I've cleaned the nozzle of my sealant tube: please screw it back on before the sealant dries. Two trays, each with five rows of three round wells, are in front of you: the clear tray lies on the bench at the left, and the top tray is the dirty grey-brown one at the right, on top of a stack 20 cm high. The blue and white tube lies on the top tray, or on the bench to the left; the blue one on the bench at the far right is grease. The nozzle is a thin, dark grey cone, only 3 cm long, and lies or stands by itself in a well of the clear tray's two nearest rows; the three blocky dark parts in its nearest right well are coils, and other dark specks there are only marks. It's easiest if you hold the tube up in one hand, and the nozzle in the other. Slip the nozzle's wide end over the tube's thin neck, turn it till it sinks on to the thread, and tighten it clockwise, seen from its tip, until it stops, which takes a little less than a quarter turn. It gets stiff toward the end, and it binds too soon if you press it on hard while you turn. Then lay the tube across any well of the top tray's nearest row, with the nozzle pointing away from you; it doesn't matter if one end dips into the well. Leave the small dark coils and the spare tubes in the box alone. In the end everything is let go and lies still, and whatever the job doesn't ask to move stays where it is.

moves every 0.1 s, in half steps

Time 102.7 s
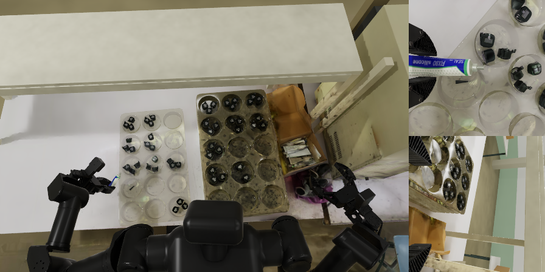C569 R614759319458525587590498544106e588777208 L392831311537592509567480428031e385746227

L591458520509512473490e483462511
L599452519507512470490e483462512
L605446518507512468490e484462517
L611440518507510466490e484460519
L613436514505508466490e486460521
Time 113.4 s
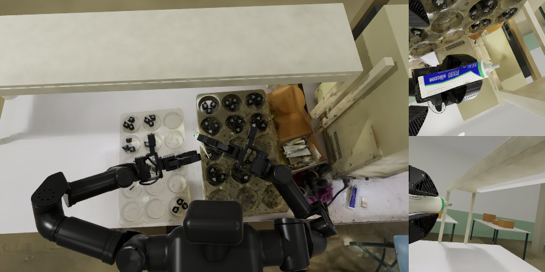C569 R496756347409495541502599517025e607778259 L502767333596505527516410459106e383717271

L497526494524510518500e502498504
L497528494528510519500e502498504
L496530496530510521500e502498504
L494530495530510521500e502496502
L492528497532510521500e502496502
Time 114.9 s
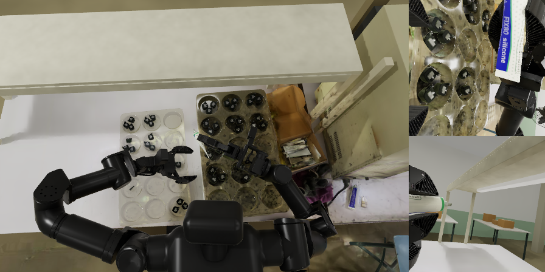C569 R496756347409495541502599517025e607778259 L496788327591541512514500401106e384715273

L487528489542524520500e502496504
L487528489541524518500e502496504
L485530487541526518500e502496504
L483532484541528518500e502496504
L484532482541528518500e502496504
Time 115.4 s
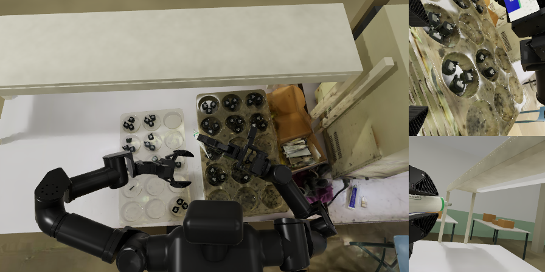C569 R496756347409495541502599517025e607778259 L493796323585551509487537408106e385715274

L482534480539530518500e502496504
L478534476537532517500e502496504
L474536478537532517500e502496504
L472538475535534517500e502496504
L470540475535536517500e503496506
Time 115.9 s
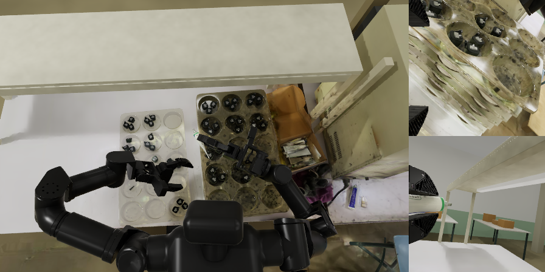C569 R496756347409495541502599517025e607778259 L487805316578562503455560434106e385714275

L466542475533536517500e504496504
L460544474531536517500e502496504
L456546476529536517500e502496504
L452548478526536518500e502496504
L448548479526536518500e502496504
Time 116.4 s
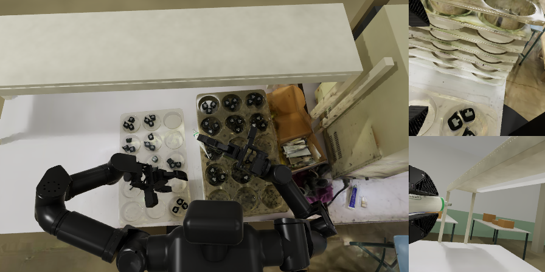C569 R496756347409495541502599517025e607778259 L476817309568574497429564471106e386713276

L444546481524536518500e502494504
L439546482522536520500e502496504
L435544488520536520500e502496504
L433542490518536520500e502496504
L428542494518534520500e502496504
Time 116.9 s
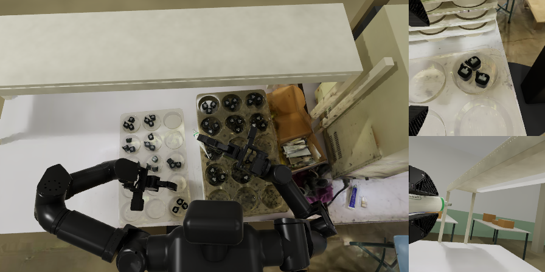C569 R496756347409495541502599517025e607778259 L460829305552585492415552510106e386712276

L428538497516534520500e502496502
L426536499514532521500e502496502
L427532505514530519500e502496504
L427530505514530519500e502496502
L425526509512530521500e502496502
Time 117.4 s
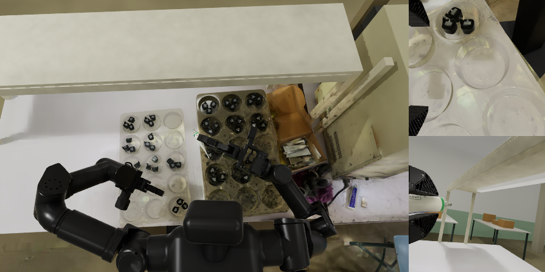C569 R496756347409495541502599517025e607778259 L441837305533594492415534540106e386711277

L429522512510528519500e502496502
L432518516510524519500e502496502
L434516514510522519500e502496502
L436512516509522517500e502496502
L438510516507522517500e502496502
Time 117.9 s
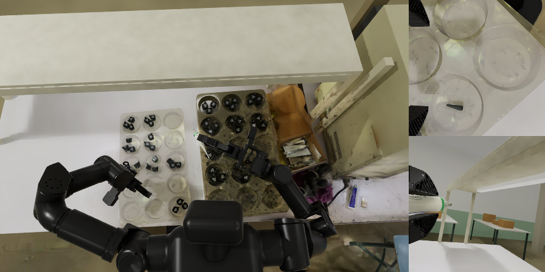C569 R496756347409495541502599517025e607778259 L425842309516599495422516561106e387710277

L442508521507520517500e502498502
L450506520507516515500e502498502
L456504518507514513500e500496500
L459502514505514511500e500496500
L463500513503512510500e500498500
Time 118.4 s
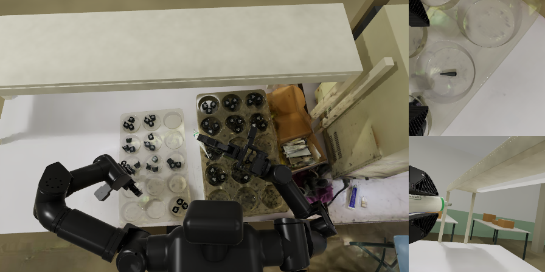C569 R496756347409495541502599517025e607778259 L413843313505600498430504572106e387710278

L469500513503508508500e502498502
L479500512503506506500e502498502
L483500511504506504500e500498502
L489498507e500500500
L496498504e500500502
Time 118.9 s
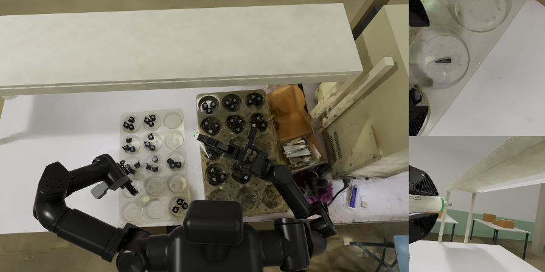C569 R496756347409495541502599517025e607778259 L409843315501600500434500575106e387710278

hold
hold
hold
hold
L500502498500498502478
L501502494500496502478
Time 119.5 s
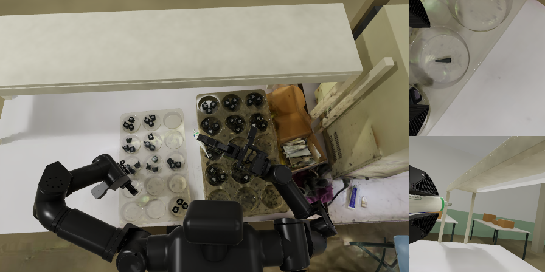C569 R496756347409495541502599517025e607778259 L408843315500600501433499574098e387710278

L503502490498494500460
L503502490500494500470
L503502492500494500460
L503502488500496500472
L503506490500496500460
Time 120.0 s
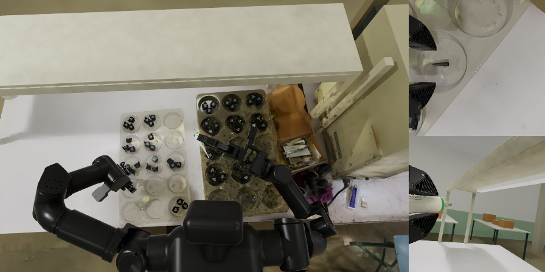C569 R496756347409495541502599517025e607778259 L409843313500600501430499571042e386710277

L503510490498494500472
L503516494500496500482
L500516502500500500494
L500516500
L498514502
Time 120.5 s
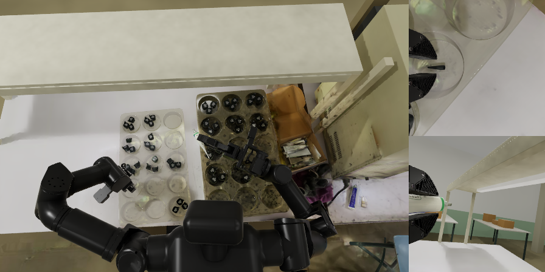C569 R496756347409495541502599517025e607778259 L409847312500600500429500570020e387712278

L498512500
L498508502
L500508502
L500508502
L500510502
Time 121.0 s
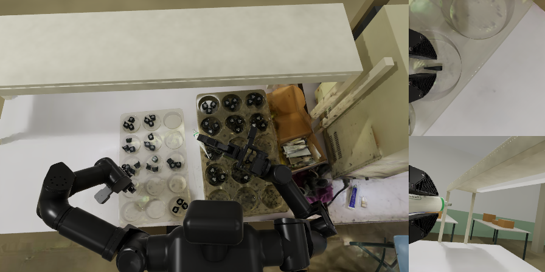C569 R496756347409495541502599517025e607778259 L409849311500600500429500570020e388713279

L500508504
L500508502
L500506502
L500506502
L500506502
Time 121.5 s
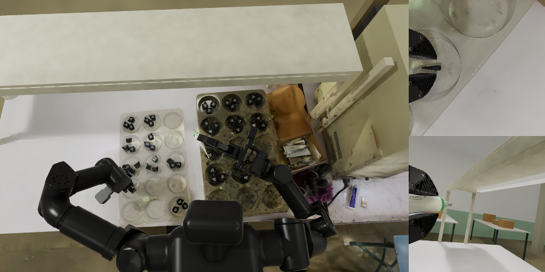C569 R496756347409495541502599517025e607778259 L409851311500600500429500570020e388714280

L500506502
L500506502
L500506502
L500506502
L500506502
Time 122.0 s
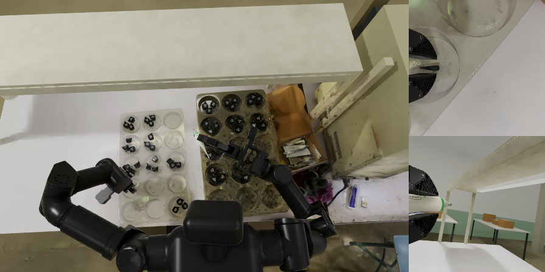C569 R496756347409495541502599517025e607778259 L409852311500600500429500570020e388715281

L500506502
L500506502
L500504502
hold
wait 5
L500502502
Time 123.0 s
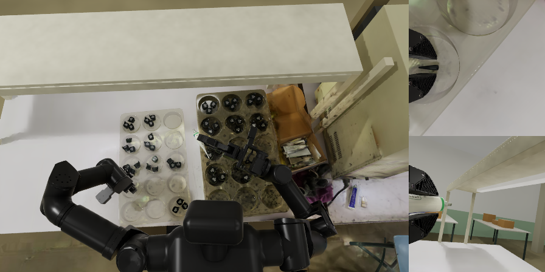C569 R496756347409495541502599517025e607778259 L409853312500600500429500570020e389716281

hold
L500502500
L500502500
L500502500500498500480
L500502502500498500480
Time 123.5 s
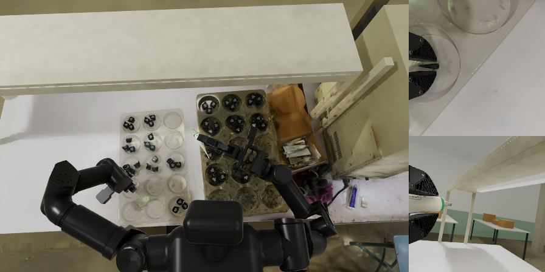C569 R496756347409495541502599517025e607778259 L409853312500600500428500570014e389716281

L502502498500500500487
L500502500500500500493
L500502500500500500493
L500502500500500500493
L500490500
L500478500
L500468500
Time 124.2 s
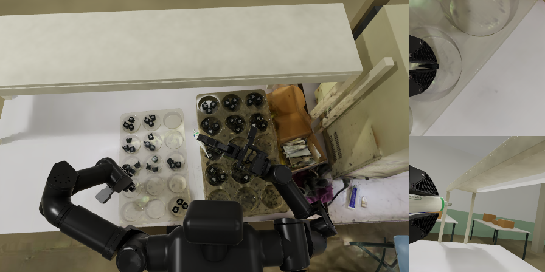C569 R496756347409495541502599517025e607778259 L410851312500600500428500570008e388715280

L500468500
L498480500
L498480498
L498476496
L500470500
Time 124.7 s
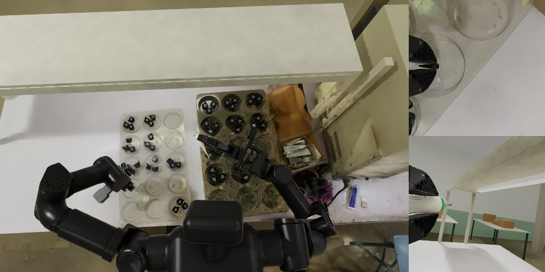C569 R496756347409495541502599517025e607778259 L409845312500600500428500570008e387711277

L500468500
L498480500
L500492500
hold
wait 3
R494498499e497500506
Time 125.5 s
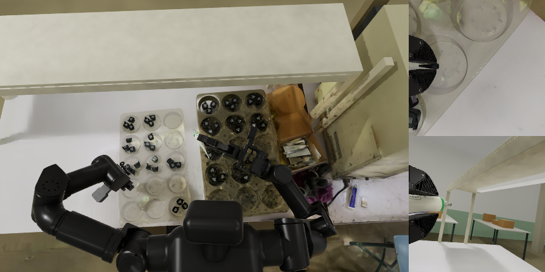C569 R496756347409495541502599517025e607778260 L410841312500600500428500570008e386710275

R478494498498496496490e494500522
R457488492499490490490e490496543
R437480486499486486490e484492565
R426480479500482480490e481484581
R419484469502478474490e478476592
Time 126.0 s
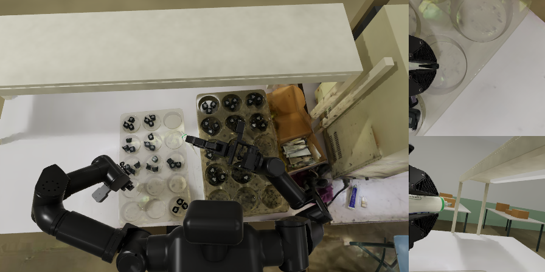C569 R483754344405508531514598516025e604776273 L409841312500600500428500570008e386710275

R419490461503478468490e477464600
R426502455504478460490e477454602
R436512448508478455490e475442602
R454522452510480451490e475434596
R476532458513482449490e478428586
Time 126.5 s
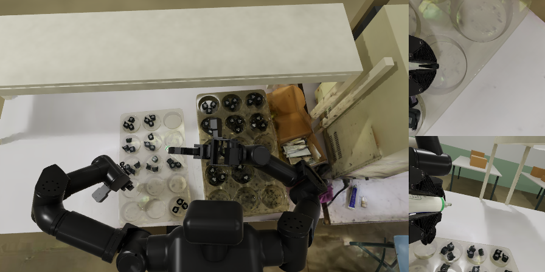C569 R468759332412544516547585524025e598764296 L409841312500600500428500570008e386710275

R493534467514486451490e481426575
R508536479512492453490e482430561
R515532485512494459490e486438549
R517522491511496469490e489452533
R512514497508498481490e494470520
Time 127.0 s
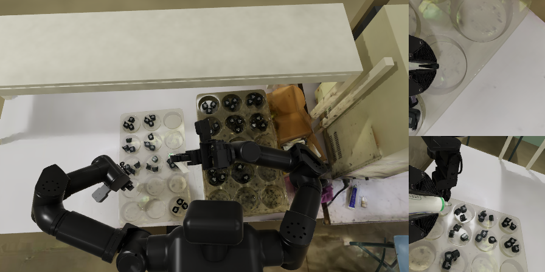C569 R471766328431571517571561534025e595749308 L409841312500600500428500570008e386710275

R504504498503498492490e497488508
hold
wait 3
Le498500498
L506498505502496498493e498500498
L515494511504492496493e500498498
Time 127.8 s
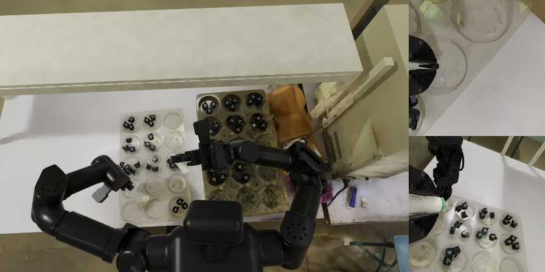C569 R471767328433572517572560535025e594748309 L410841312500600501427500568008e386710275

L524488518505488494493e500496500
L530484523505484492493e500496500
L537480531507482491493e500494498
L539476538509478489493e500492498
L542470542509474489493e500492498
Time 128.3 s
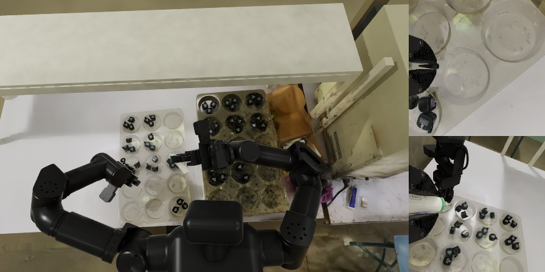C569 R471767328433572516572560535025e594748309 L419837318508600505416504555008e386708275

L542466546509470489493e500492498
L544462550509468487493e500492498
L543456554507466487493e500490498
L543452554505462486493e502490500
L543446556505462486493e502490500
